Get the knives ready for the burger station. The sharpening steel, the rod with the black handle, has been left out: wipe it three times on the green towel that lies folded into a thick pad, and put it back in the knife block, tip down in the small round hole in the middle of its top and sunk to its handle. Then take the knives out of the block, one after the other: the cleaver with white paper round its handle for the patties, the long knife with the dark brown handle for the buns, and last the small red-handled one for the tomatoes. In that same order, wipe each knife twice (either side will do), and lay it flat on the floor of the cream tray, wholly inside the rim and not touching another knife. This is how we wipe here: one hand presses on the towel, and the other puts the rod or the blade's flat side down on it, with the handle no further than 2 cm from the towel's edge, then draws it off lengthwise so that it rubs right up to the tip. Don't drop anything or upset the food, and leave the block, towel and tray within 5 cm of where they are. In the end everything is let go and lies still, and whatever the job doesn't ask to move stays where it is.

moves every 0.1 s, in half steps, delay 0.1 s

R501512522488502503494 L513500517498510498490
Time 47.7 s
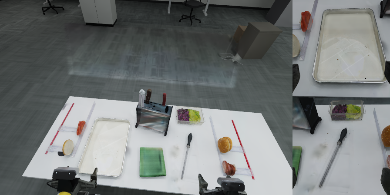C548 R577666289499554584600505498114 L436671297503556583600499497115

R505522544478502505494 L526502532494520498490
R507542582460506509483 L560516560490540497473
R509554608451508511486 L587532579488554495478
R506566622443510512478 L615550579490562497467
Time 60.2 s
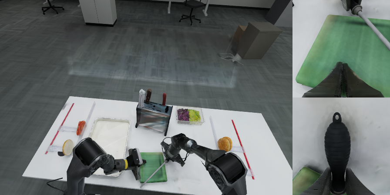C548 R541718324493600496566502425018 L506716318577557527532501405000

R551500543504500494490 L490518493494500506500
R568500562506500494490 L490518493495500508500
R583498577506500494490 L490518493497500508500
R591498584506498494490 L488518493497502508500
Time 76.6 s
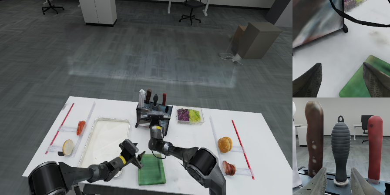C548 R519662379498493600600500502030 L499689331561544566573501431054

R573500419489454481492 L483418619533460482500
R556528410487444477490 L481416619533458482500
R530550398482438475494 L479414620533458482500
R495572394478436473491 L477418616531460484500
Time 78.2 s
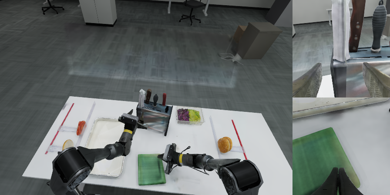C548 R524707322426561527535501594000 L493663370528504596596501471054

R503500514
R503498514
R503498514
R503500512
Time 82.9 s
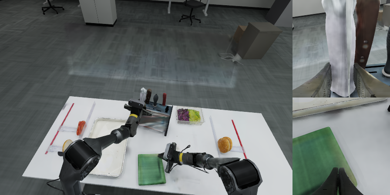C548 R525707324426561528536501593000 L500660388528517594595505471027

L501278484529496484490
L495270484531494482490
L489290485527494484490
L489314483521494487490
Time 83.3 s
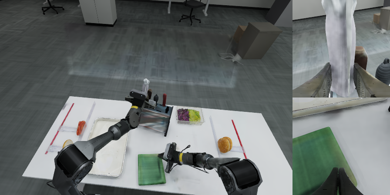C548 R525707324426561528536501593000 L503639388530511595595505469027

L487328481519494487490
L485334479517492487490
L483346477517492485490
L480354475517494485490
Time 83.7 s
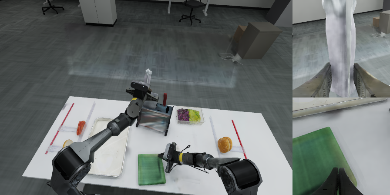C548 R525707324426561528536501593000 L505627389531510595595506469027

L478380475515494485490
L476398475515494487490
L476410475513494487490
L476416475513494489490
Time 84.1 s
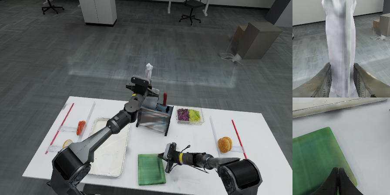C548 R525707324426561528536501593000 L505621389530509595595505469027

L476416475513494489490
L477418477515494489490
L479430479513494489490
L483454487508496494490
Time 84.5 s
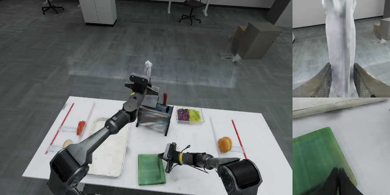C548 R525707324426561528536501593000 L504614387529504596596503471027

L492482495
hold
L502508502
L502508502
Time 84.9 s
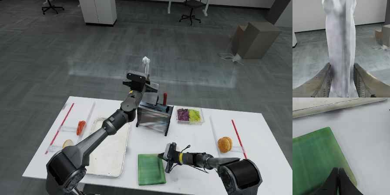C548 R525707324426561528536501593000 L502609385528501596596502472027

L502506502
L502506502
L502506502
L502506502
L502504502
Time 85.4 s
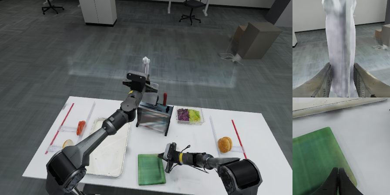C548 R525707324426561528536501593000 L502609385528501596596502472027

L502504502
L502504502
L493502486500504496490
L484498469501510490490
L475510445497518484490
L469516428495526480490
L468546430483528481490
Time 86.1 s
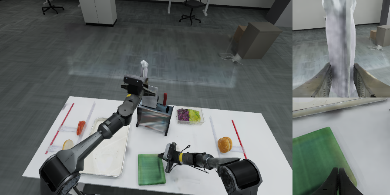C548 R525707324426561528536501593000 L500611380533501594594497467027

L472574438471528484490
L479612451455524489490
L482636463443520492490
L484648471436512496490
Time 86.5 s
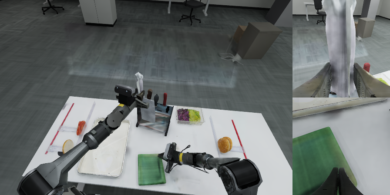C548 R525707324426561528536501593000 L497627369550517585586483453027

L486646475434506498490
L487602483452500499490
L485608483448494505490
L483626483442492510490
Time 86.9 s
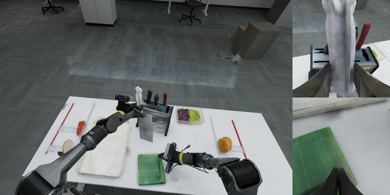C548 R525707324426561528536501593000 L496645364553541574584470456027

L484644473431488510490
L484650465427486515490
L487642455429482519490
L491630448433480520490
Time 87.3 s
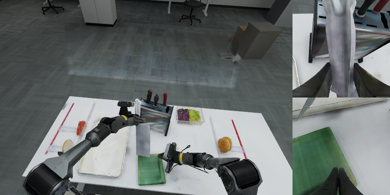C548 R525707324426561528536501593000 L493669359544571555590465473027

R498516498 L496620442435478524490
R498534498 L498616438436478526490
R502546496502498500500 L500616436438474530490
R503552490 L502616434438474532490
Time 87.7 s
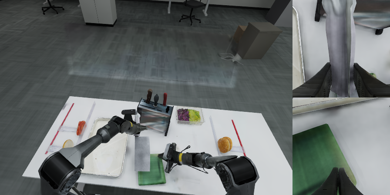C548 R525710324427562528537501593000 L493685350529589534596472491027

R509546485 L504616436440470534490
R517540487 L506616439442470534490
R515528489 L503598452454474529490
R515524487 L502578462463478522490
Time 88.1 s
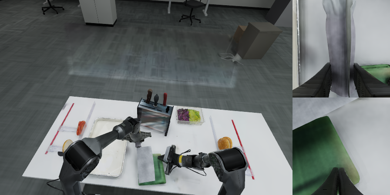C548 R525715324424558529535500594000 L495702342510599507599489511027

R515524489496500492500 L496546474477486513490
R515524487496502492500 L495524482484492507490
R515524487494502492500 L495512486490496505490
R513524487494502492500 L495510486492498502490
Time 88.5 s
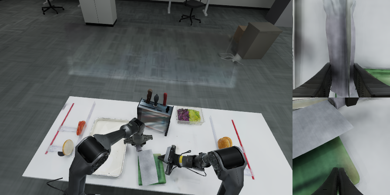C548 R525715324423557529535499594000 L495709340503600498598497518027

R513522491496502492500 L495510484492496502490
R511518491496502492500 L493510484492498502490
R510516493496500494500 L493510486492498502490
R510516493496500494500 L495508488494498502490
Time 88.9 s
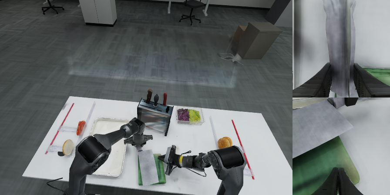C548 R526715324423557530535499594000 L495709339503600497598498519027

R510516493496500494500 L496506492
R508514494496500494500 L496504496
R508514494496500494500 L496502496
R508514494496500494500
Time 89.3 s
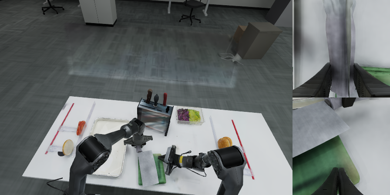C548 R526715324423557530535499594000 L495710338502600495598499519027

R508514494496500494500
R508514494496500494500
R508514494496500494500
R508514494496500494500
R508514494496500494500
R508514494496500494500 L502518506506502500490
R508514494496500494500 L503536512510504499490
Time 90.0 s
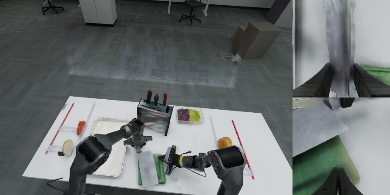C548 R526715324423557530535499594000 L495711338502600495598499520027

R508514494496500494500 L503544514510504497490
R508514494496500494500 L505544516510504497490
R508514494496500494500 L505526512506504500490
R508514494496500494500 L502516508
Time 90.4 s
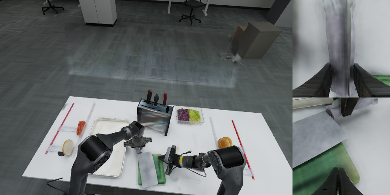C548 R526715324423557530535499594000 L495716339503600498598497520027

R508514494496500494500 L496510526506502502490
R508514494496500494500 L491508545508502501490
R508514494496500494500 L484498561514500503490
R508514494496500494500 L477488576522498503490
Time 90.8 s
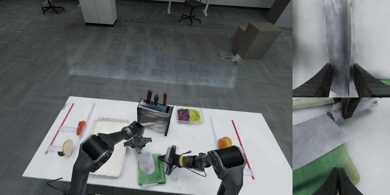C548 R526715324423557530535499594000 L494717340502600497598499520027

R508514494496500494500 L471476582528496504490
R508514494496500494500 L467466586534494504490
R507514492496500494500 L464466592532492504490
R505514492496500494500 L456466601532488502490
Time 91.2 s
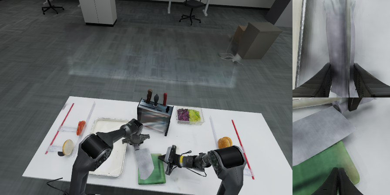C548 R526715324423556530536499593000 L490714346498600504597501524027

R505514492496498494500 L445474606528484502490
R505514492496498494500 L436478604524482502490
R505514492496500494500 L421482611522478503490
R506514494496500494500 L405490618520476503490
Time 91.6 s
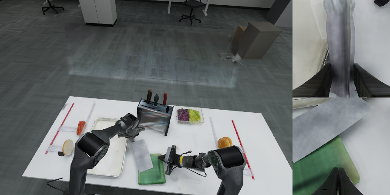C548 R526715324423557530536499593000 L480711359496599512594500535027

R506514494496500494500 L403496610516476503490
R505514492496500494500 L404498600514478503490
R505514492496500494500 L434492570502488498490
R505514492496498494500 L461486547488496493490
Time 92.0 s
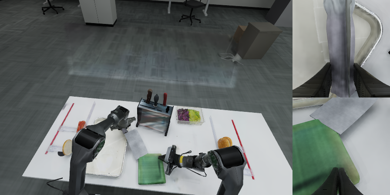C548 R526715324423557530536499593000 L466711371494599514587498550027

R505514492496498494500 L495488518483506491490
R505514492496500494500 L518490497483510489490
R506512494496500494500 L554494467490520493490
R506512494496500494500 L583496447496528496490
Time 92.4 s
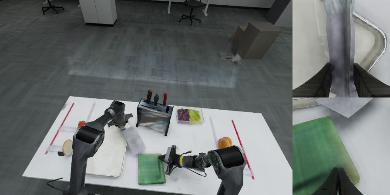C548 R526715324423557530536499593000 L466710372499600504588499548027

R505514492496500494500 L602496427502534498490
R505514492496500494500 L607492417504536498490
R505514492496500494500 L597490422506532496490
R505514492496500494500 L588494428508528496490
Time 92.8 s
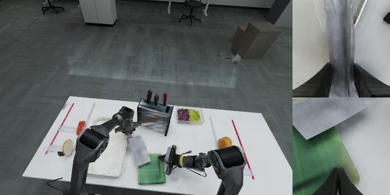C548 R526715324423557530536499593000 L480712359499600501595501532027

R505514492496498494500 L577494417508522496490
R505514492496498494500 L570494405508518496490
R505514492496500494500 L549508425510512495490
R506512494496500494500 L533524452512508497490
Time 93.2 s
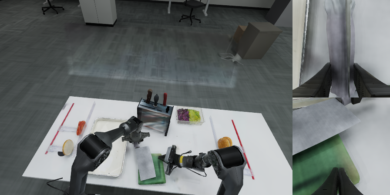C548 R526715324423557530536499593000 L492712343500600501598500520027

R506512494496500494500 L517530483512504497490
R505514492496500494500 L510528505512502497490
R505514492496500494500 L507520510508502498490
R505512492496498494500 L506518504
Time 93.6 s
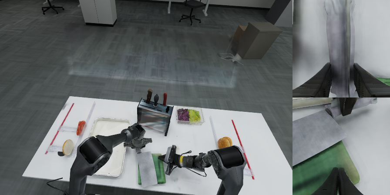C548 R526715324423557530536499593000 L494716340501600506598498519027

R505512492496498494500 L499512520506502500490
R505514492496500494500 L492510539508502501490
R506512494496500494500 L483502555514498503490
R506512494496500494500 L478492571520498503490
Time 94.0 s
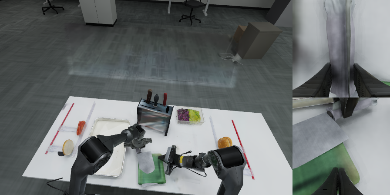C548 R526715324423557530536499593000 L494717340500600505598499520027

R505514492496500494500 L475476582528496504490
R506514494496500494500 L470464590534494504490
R505512492496500494500 L462466595532490504490
R505514492496498494500 L458468597528488502490
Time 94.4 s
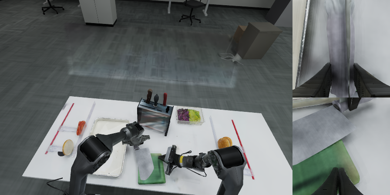C548 R526715324423557530536499593000 L490715346496599511597501524027

R505514492496498494500 L448474601526486500490
R505512492496498494500 L440478602522484501490
R505514492496500494500 L423484607520480501490
R505512492496500494500 L409488614518476503490
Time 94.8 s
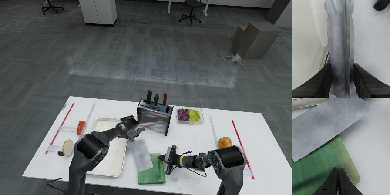C548 R526715324423557530536499593000 L481712357493598519594500534027

R505514492496500494500 L405494608516476503490
R505514492496498494500 L406496600514478503490
R505514492496498494500 L436492570502488500490
R505512492496498494500 L463488544492496495490
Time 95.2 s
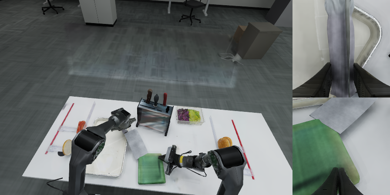C548 R526715324423557530536499593000 L468711371490597521588498548027

R505512492496500494500 L486484527485504491490
R505514492496500494500 L497480514481504487490
R505514492496500494500 L501484510487504491490
R505512492496498494500 L501488510496504494490
